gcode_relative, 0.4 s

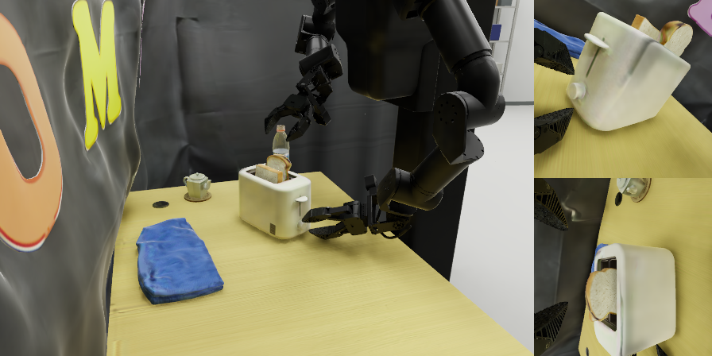R 238 -119 242, 71 28 -64, -38 92 -2, 95. L 194 79 45, 76 -55 -34, -53 -23 -82, 50. Camera 613 1130 618, -26 -90 -36, -96 28 0

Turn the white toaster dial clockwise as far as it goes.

T1 G91 G1 X0.0 Y0.0 Z0.0 A0.0 B0.0 C0.0 S94.5
T2 G91 G1 X-3.3 Y5.9 Z0.7 A-19.4 B37.8 C-6.8 S50.5
